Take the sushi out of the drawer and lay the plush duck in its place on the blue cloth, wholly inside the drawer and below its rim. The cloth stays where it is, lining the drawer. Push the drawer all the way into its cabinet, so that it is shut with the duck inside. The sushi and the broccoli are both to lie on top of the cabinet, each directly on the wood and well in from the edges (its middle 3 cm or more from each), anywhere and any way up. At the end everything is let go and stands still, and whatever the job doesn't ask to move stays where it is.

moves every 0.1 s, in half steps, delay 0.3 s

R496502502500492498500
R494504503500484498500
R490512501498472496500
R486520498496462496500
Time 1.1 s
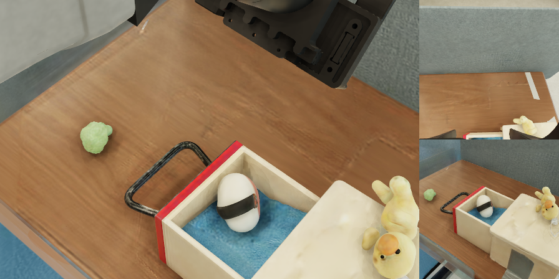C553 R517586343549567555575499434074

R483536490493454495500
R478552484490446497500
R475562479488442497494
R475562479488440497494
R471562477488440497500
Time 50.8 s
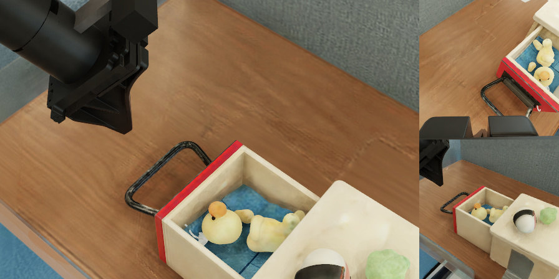C553 R476631356563577504509497400000

R554526458500490500500
R569504454504490502500
R570486464512488501500
R561484467510488501500
R560490461506488501500
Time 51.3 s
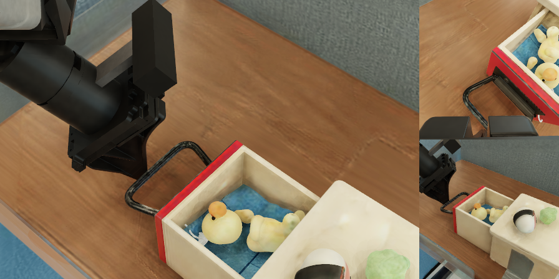C553 R483640349563577501510493401000

R558494459504488502500
R557498453504488502500
R539496468504488500500
R529498475504490500500
R526496481506492499500
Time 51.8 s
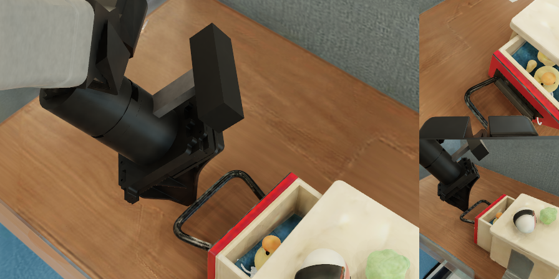C553 R495638339563578503511495401000

R528498479508494501500
R529498475506496499500
R522498479504496500500
R515498486506494499500
R513498487506496499500
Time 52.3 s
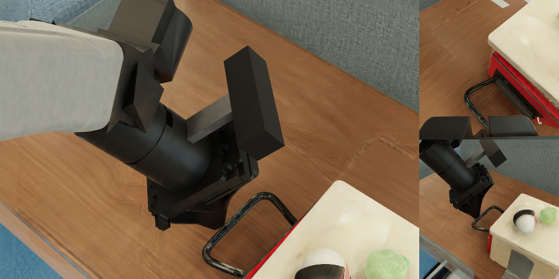C553 R501638334562578503511495401000

R512498483506500499500
R514498480
R512500481504502498500
R512500481
R512500481
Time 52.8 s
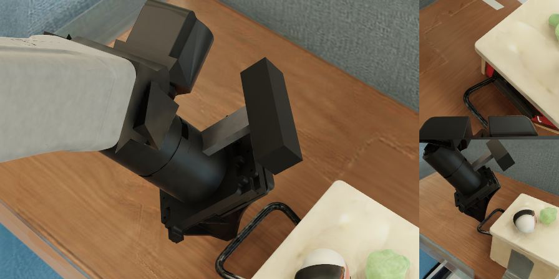C553 R503638332561579503510496401000

R512500481
R512500481
R512500481
R512500481
R512500483496502496500
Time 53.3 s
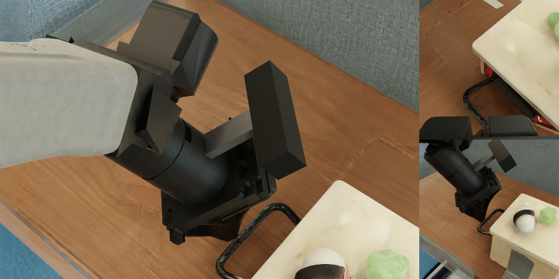C553 R503638332561579505510498401000

R512500485495502494500
R512500485495504494500
R512500485495504494500
R512500485495504494500
R500502484493508495500
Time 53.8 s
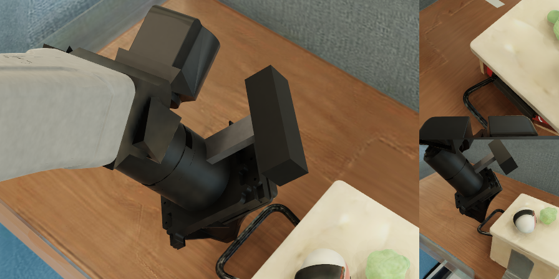C553 R502638331560580506511500401000

R488504483492512497500
R468486487486512498500
R451470491480510498500
R451432507484504502500
R460402521492502503500
R479404526500502500540
R485416530508500499540
R486450516506500501540
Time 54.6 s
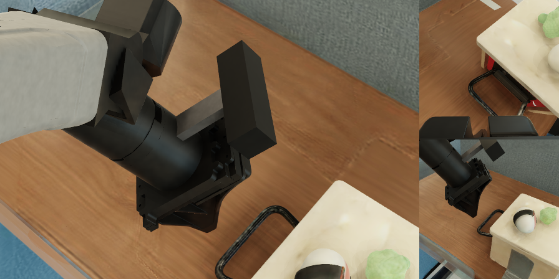C553 R497630333562578501509494401000

R486472504504500502521
R486484500
R486486504
R487486506
R487486508
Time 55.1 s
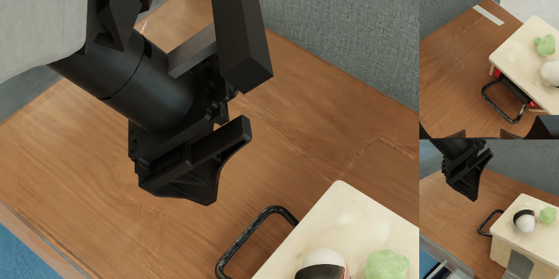C553 R497621336563577502509495401050

R491488507
R495490507
R497494506
R496498504
R496500502
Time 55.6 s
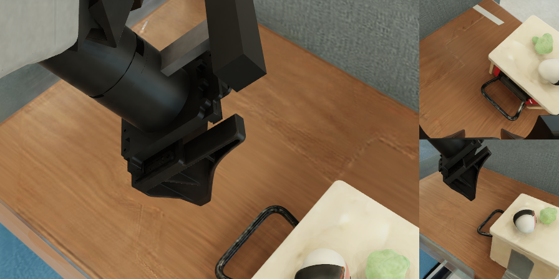C553 R496619337563577503509497400050

R498502502
hold
hold
hold
hold
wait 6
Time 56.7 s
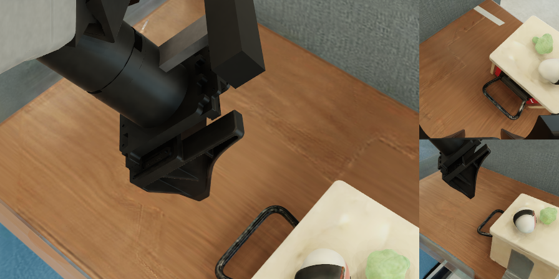C553 R495619337563577504509497400050

hold
hold
hold
hold
hold
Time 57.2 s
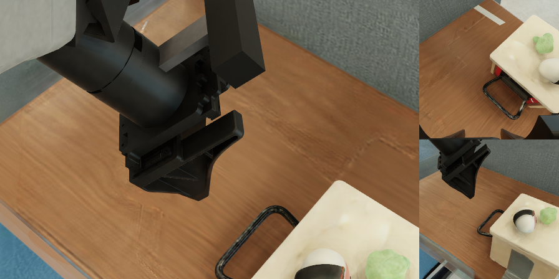C553 R495619337563578504509498400050

hold
hold
hold
hold
hold
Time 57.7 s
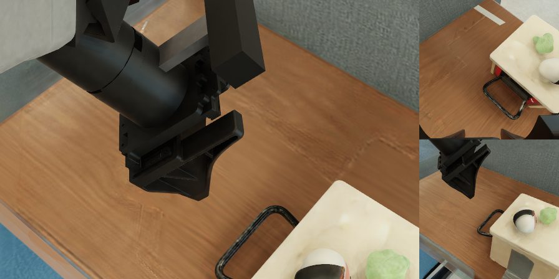C553 R495619337563578504509498400050

done
